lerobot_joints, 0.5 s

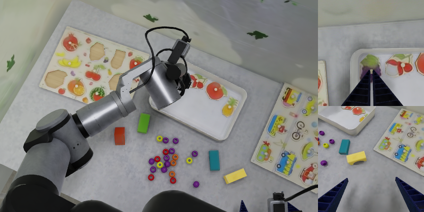R joints 18 -73 31 -137 -2 30 -45, 255 -217 82, 61 36 -71, 51 -86 0, 103. L joints -41 24 -31 -76 20 67 55, 519 151 27, 50 -3 -87, -5 -100 0, 7. Camera 124 33 1119, 24 11 -96, 41 -91 0
{"right_j1.pos": 18.2, "right_j2.pos": -72.8, "right_j3.pos": 31.3, "right_j4.pos": -137.5, "right_j5.pos": -2.1, "right_j6.pos": 30.4, "right_j7.pos": -45.3, "right_grip.pos": 100, "left_j1.pos": -41.4, "left_j2.pos": 24.3, "left_j3.pos": -31.0, "left_j4.pos": -75.6, "left_j5.pos": 20.5, "left_j6.pos": 67.3, "left_j7.pos": 55.1, "left_grip.pos": 6}

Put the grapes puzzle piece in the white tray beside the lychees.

{"right_j1.pos": 18.2, "right_j2.pos": -72.8, "right_j3.pos": 31.3, "right_j4.pos": -137.5, "right_j5.pos": -2.1, "right_j6.pos": 30.4, "right_j7.pos": -45.3, "right_grip.pos": 100, "left_j1.pos": -41.3, "left_j2.pos": 23.8, "left_j3.pos": -31.2, "left_j4.pos": -74.1, "left_j5.pos": 20.2, "left_j6.pos": 66.0, "left_j7.pos": 55.3, "left_grip.pos": 19}
